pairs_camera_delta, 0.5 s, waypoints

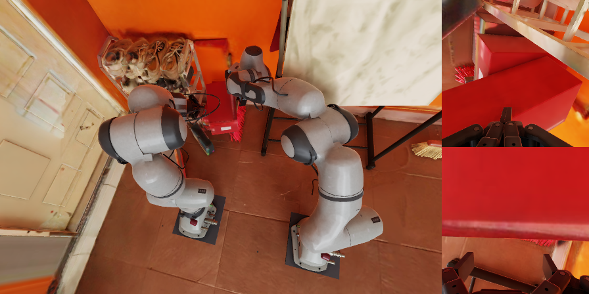R 103 -268 1173, -9 34 94, -9 -94 33, 88. L -109 -224 1185, 57 -14 81, -13 -99 -8, 0. Camera 1326, -12 -41 -91

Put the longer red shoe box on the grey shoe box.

R: position x=+9 y=-6 z=+7 grip=-1 | L: position x=+5 y=-5 z=-1 rotation rx=+0.5 ry=+0.0 rz=-0.1 grip=+1
